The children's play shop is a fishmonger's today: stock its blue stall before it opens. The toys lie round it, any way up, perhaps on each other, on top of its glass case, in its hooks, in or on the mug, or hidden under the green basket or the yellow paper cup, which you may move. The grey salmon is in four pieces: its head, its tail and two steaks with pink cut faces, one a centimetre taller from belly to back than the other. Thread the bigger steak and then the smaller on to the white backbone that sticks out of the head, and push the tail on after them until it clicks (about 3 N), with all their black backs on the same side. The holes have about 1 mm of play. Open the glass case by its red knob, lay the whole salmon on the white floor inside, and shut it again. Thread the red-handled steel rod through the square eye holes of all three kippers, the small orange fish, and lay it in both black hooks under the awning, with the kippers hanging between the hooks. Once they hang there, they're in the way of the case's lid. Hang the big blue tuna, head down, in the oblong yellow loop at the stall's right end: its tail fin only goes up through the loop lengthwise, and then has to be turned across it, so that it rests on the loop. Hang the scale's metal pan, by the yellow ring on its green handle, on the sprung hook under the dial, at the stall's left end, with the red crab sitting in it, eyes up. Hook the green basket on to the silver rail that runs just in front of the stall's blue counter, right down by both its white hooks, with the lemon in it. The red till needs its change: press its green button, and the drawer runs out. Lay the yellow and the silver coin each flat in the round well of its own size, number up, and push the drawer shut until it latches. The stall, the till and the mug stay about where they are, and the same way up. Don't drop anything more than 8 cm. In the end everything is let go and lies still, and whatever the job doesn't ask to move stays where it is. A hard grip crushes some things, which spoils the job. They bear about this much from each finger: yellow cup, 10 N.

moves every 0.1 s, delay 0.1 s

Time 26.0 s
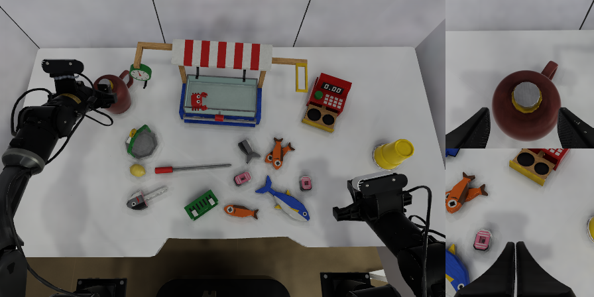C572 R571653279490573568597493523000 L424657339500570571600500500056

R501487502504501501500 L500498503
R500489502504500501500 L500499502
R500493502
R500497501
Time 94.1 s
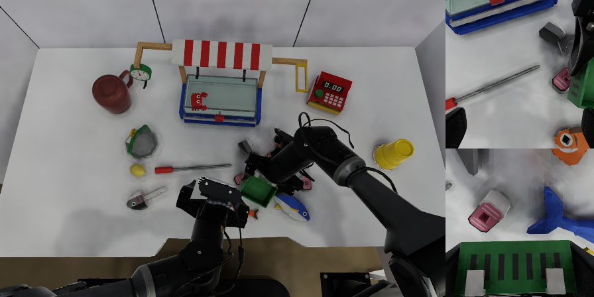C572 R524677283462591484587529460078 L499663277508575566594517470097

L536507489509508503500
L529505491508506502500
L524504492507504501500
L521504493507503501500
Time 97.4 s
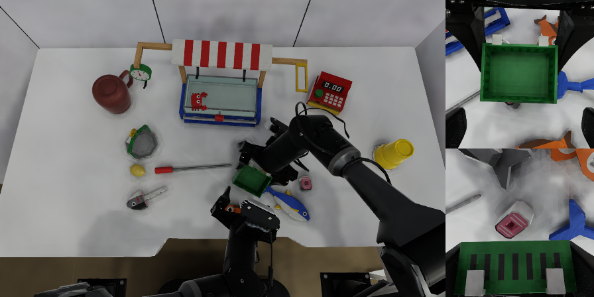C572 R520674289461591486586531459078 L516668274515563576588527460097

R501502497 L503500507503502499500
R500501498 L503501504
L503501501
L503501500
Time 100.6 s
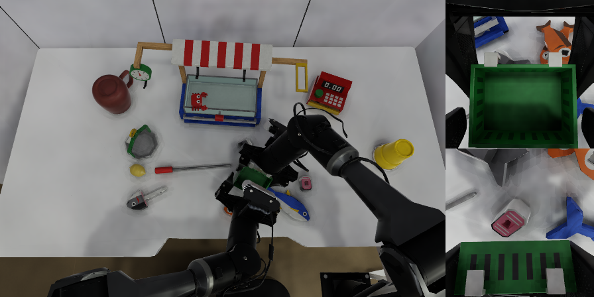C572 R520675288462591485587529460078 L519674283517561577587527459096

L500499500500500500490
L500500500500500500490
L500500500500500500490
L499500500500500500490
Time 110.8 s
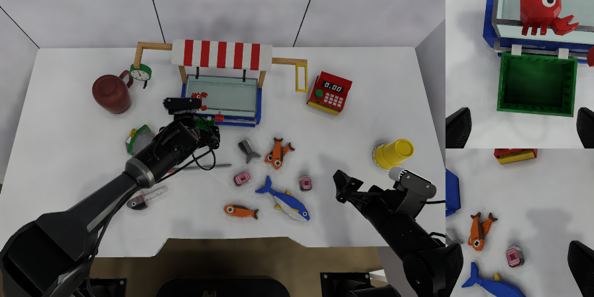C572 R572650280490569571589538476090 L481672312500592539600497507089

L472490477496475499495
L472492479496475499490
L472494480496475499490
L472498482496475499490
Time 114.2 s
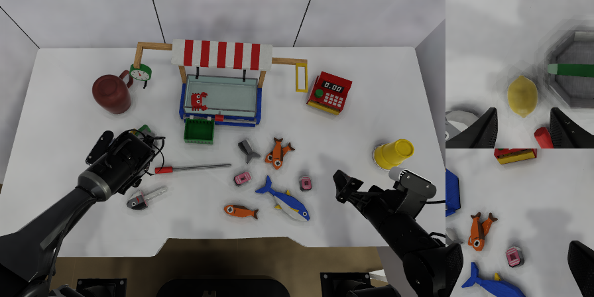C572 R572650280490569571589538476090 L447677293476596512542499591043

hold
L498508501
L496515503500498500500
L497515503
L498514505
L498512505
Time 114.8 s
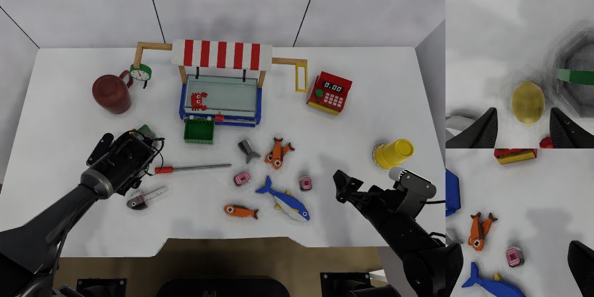C572 R572650280490569571589538476090 L446682293476596510540500592043

L497512505
L497511505
L498508505
L499507505
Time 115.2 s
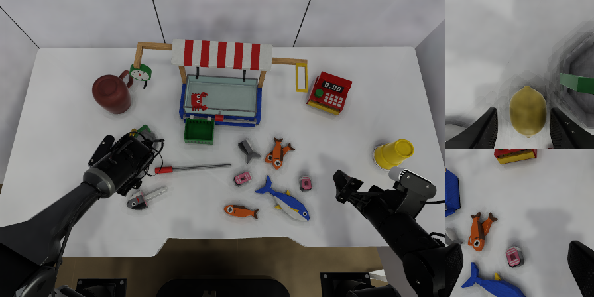C572 R572650280490569571589538476090 L445685293476597510539500592043

L499507505
L498509505
L498506504
L499503504
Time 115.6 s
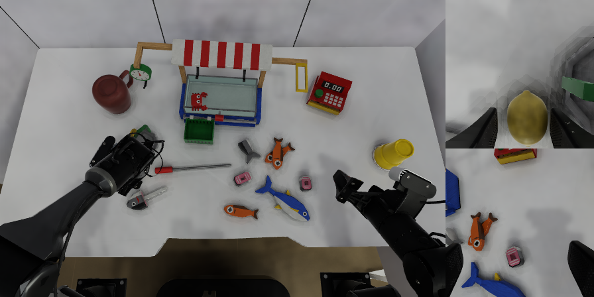C572 R572650280490569571589538476090 L445688293476597510539500592043

L500501504
L500500503
L500500503
L500500503502500500495
L500500503501500500495
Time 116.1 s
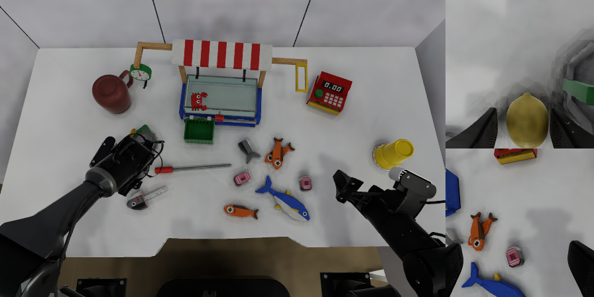C572 R572650280490569571589538476090 L444688294476596511540500592041

L500500502501500500492
L500500501500500500492
L500500501500500500492
L500500501500500500492
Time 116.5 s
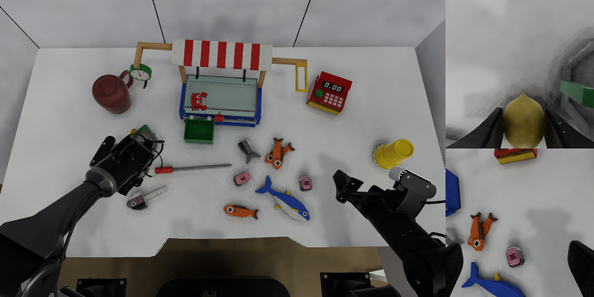C572 R572650280490569571589538476090 L444688294476596511540499592032

L500500500500500500492
L500500500500500500492
L500500501500500500492
L500500500500500500495
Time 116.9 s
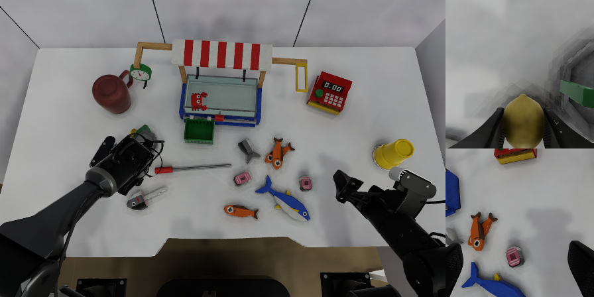C572 R572650280490569571589538476090 L444688294476596511540499592030

L500500500500500500506
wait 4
L501490500
L502480500
L510472504500508500500
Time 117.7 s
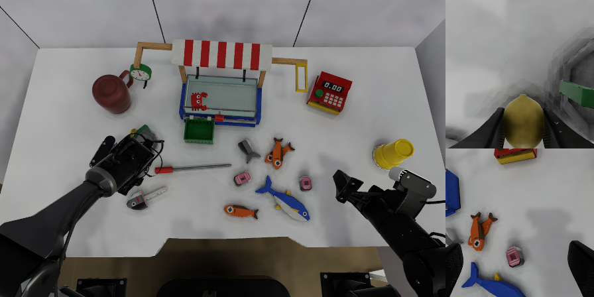C572 R572650280490569571589538476090 L444687294475596511539499592029

L518467507501515500500
L526468509502521500500
L529469510502524500500
L530472510502525500500
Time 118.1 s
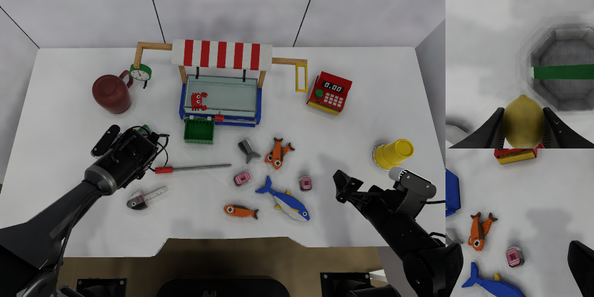C572 R572650280490569571589538476090 L451678298477596517556498583029

L529473511502525501500
L529477511502525501500
L529481511502525501500
L529487512501525501500
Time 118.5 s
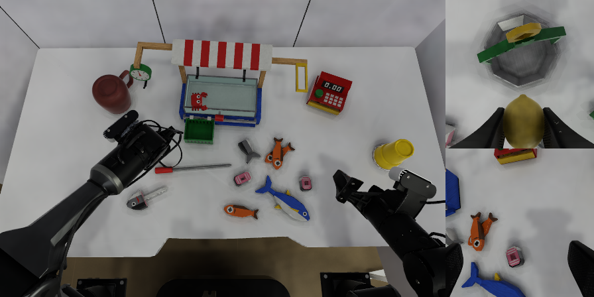C572 R572650280490569571589538476090 L460671303483595526576496565029

L530490512501526501500
L531494513501526501500
L533496513501526501500
L534499515501526501500
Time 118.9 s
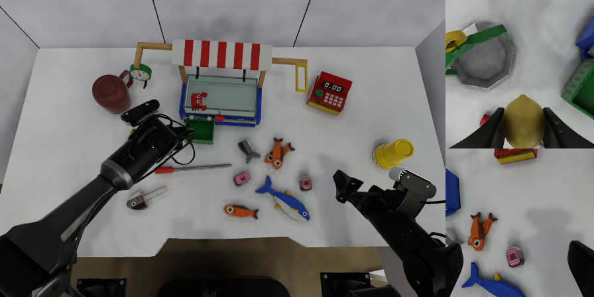C572 R572650280490569571589538476090 L467669308488595530591498542029

L536501516501526500500
L535504517501525500500
L531505515501522499500
L527504512501518499500
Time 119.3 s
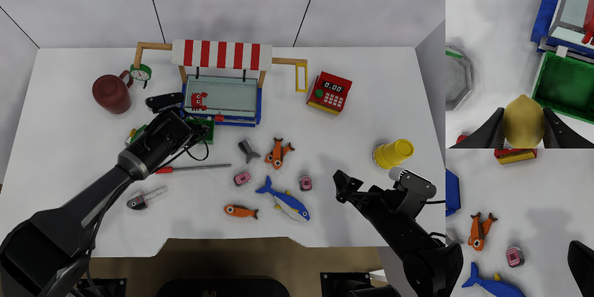C572 R572650280490569571589538476090 L476672314494595532599500517029

L523503510501515499500
L520502508501512499500
L517501506501510498500
L516500505501509498500
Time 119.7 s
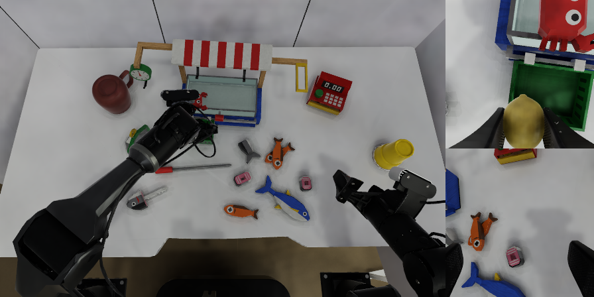C572 R572650280490569571589538476090 L481674317498595532600501504029

L515499505501508498500
L514499505501507498500
L514499505501507498500
L513499504501506498500
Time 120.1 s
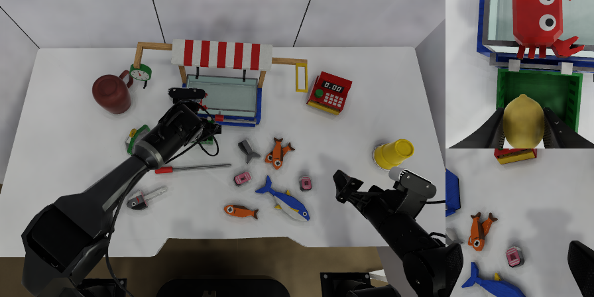C572 R572650280490569571589538476090 L483676319500595532600501497029

L510498502501505498500
L508496501501503498500
L507495500501502498500
L507495500
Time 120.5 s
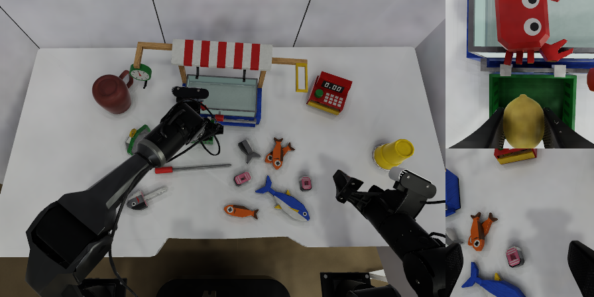C572 R572650280490569571589538476090 L484676319501595532600501494029

L507495500
L506496500
L504497500
L502498500
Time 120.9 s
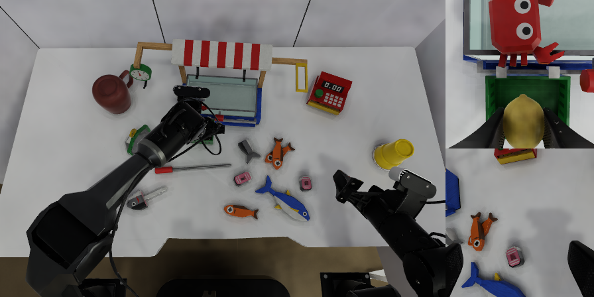C572 R572650280490569571589538476090 L485675319502595533600500493029

hold
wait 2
L501507501
L501513503
L500517503
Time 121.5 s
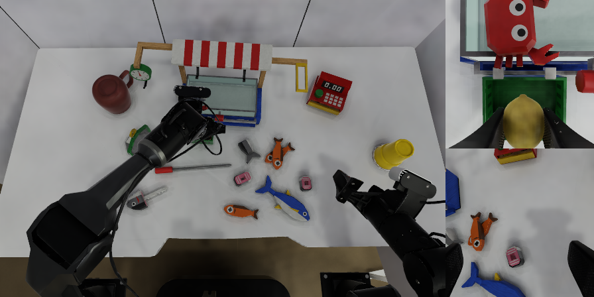C572 R572650280490569571589538476090 L486675320504594534600499492029

L498519501
L497519500
L496517501
L496516501
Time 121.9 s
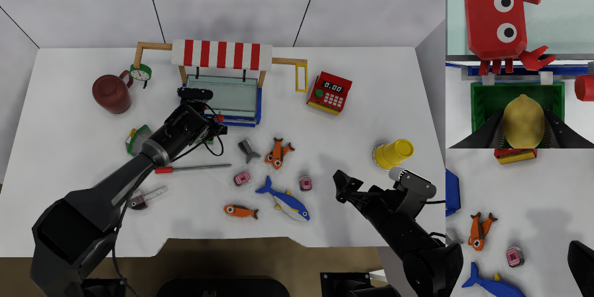C572 R572650280490569571589538476090 L487679321504594534600499491029

L495515501498498502500
L495515501498498502500
L494513501
L494509502
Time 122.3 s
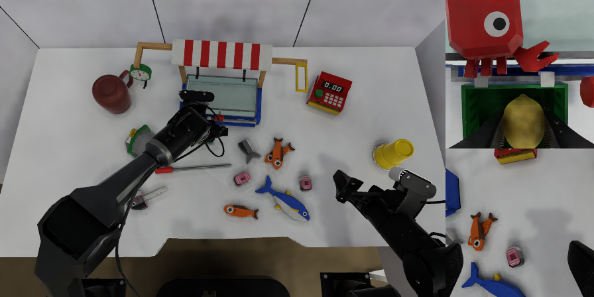C572 R572650280490569571589538476090 L488683321504594533600499491030

L494506502
L494505501
L494505501
L494505501500498501514
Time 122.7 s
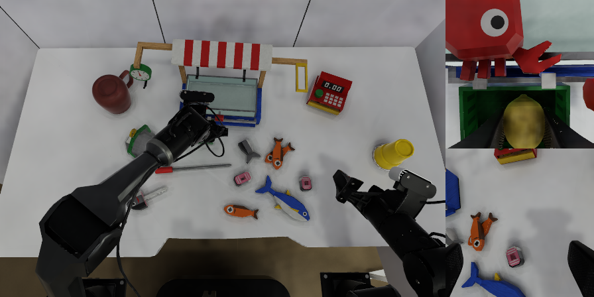C572 R572650280490569571589538476090 L488683321504594533600499491030

L495505501500499501508
L496504500
L498502499
hold
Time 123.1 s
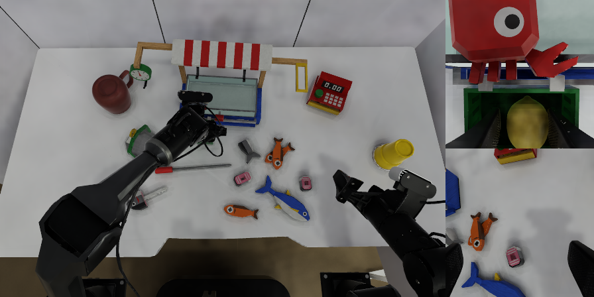C572 R572650280490569571589538476090 L486684321503594533600500493038

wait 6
L500487500
L500474499
L498468498500502502500
L497466496500505503500
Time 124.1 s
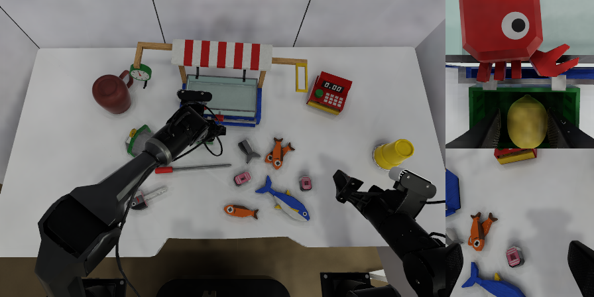C572 R572650280490569571589538476090 L486680322502594533600501493038

L493475492500511508500
L490482489500517511500
L488486487500521514500
L486489485499522516500
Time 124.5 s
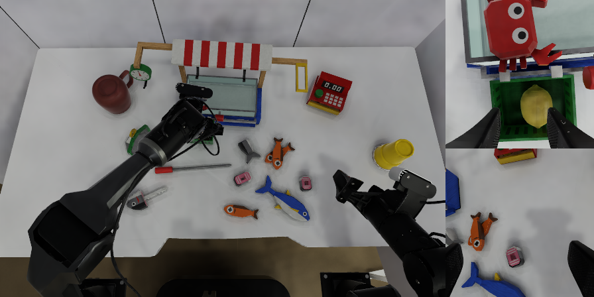C572 R572650280490569571589538476090 L483674319498594533597510479038

L485492484498522516500
L485493484498522516500
L486493485498522516500
L486493485498521516500
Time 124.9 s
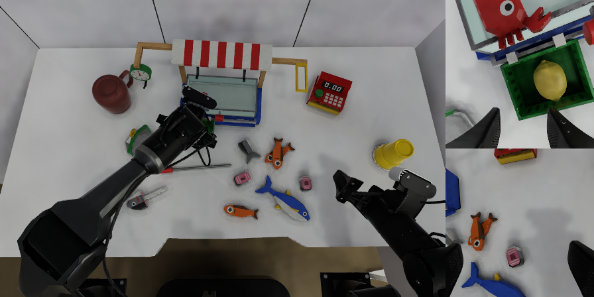C572 R572650280490569571589538476090 L478672315490594533587524456038

L486494485497521516500
L486495485497521516500
L486495485496521517500
L486496486496521517500
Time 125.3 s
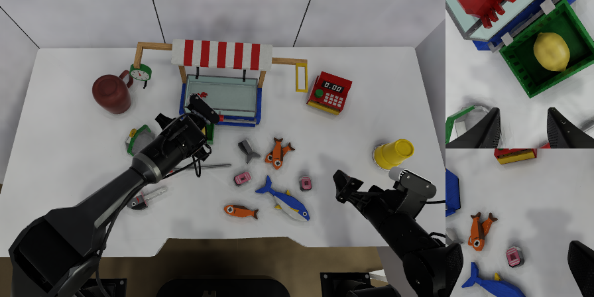C572 R572650280490569571589538476090 L475671311483593533569536437038

L486496486496521516500
L485496486496521516500
L485497487495521516500
L486497488495521516500
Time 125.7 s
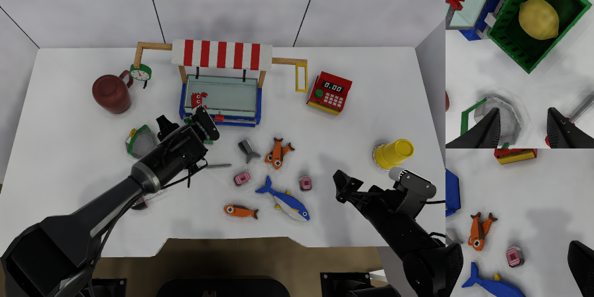C572 R572650280490569571589538476090 L470671307475591534546542422038

L486498489495521516500
L486498490495521516500
L486499491495521517500
L485499491495521517500
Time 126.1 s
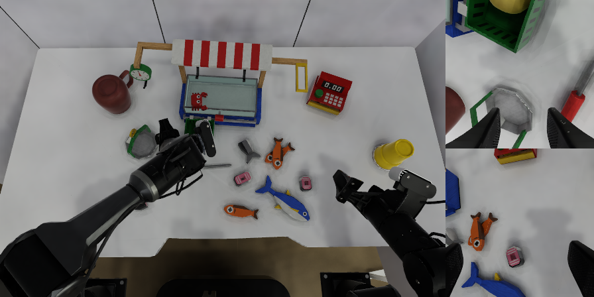C572 R572650280490569571589538476090 L466671305469588536519543412038

L484499491494520517500
L484499492494520517500
L484500493494519517500
L483500493493519518500
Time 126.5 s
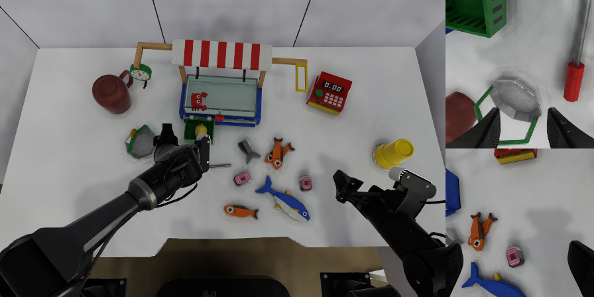C572 R572650280490569571589538476090 L462672302462584538492538408038

L482500494493519518500
L481500494493519518500
L479500494492518519500
L479500495492518519500
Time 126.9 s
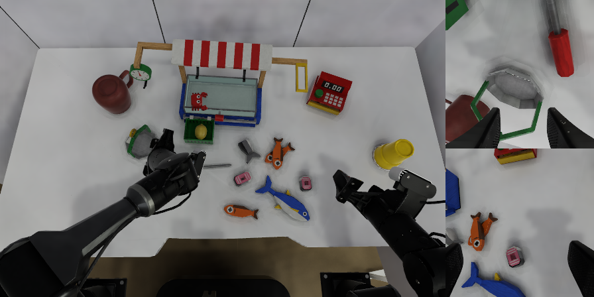C572 R572650280490569571589538476090 L456673301455580540467527409038

L486499497495512513500
L486499498495511512500
L487499498495510511500
L486500498495511512500
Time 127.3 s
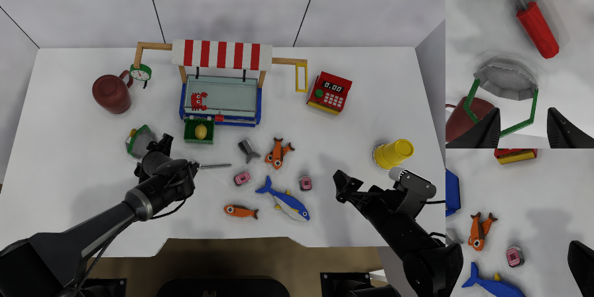C572 R572650280490569571589538476090 L452674300451576542452516414038

L490499499496507508500
L491499500497506507500
L491499501496506507500
L489500500496508509500
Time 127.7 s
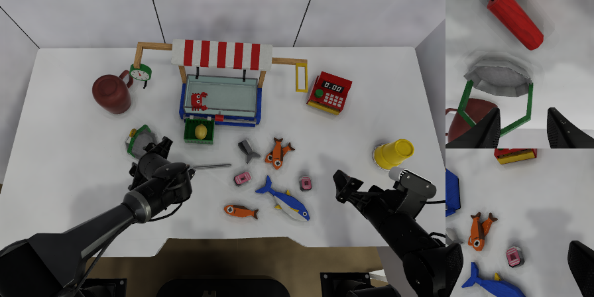C572 R572650280490569571589538476090 L449674300448574543444508418038

L488500500496508509500
L490500500497507507500
L493499500498504505500
L496498500499502503500
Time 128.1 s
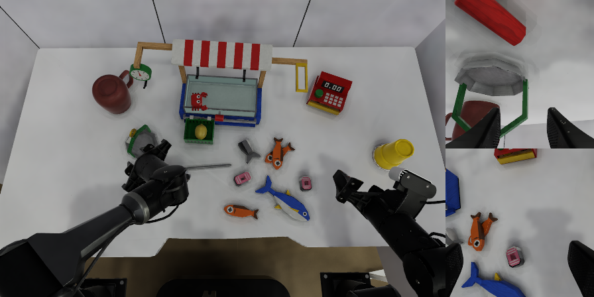C572 R572650280490569571589538476090 L447675300446572544438502422038

L497498500
L497498500
L497498499
L497498499
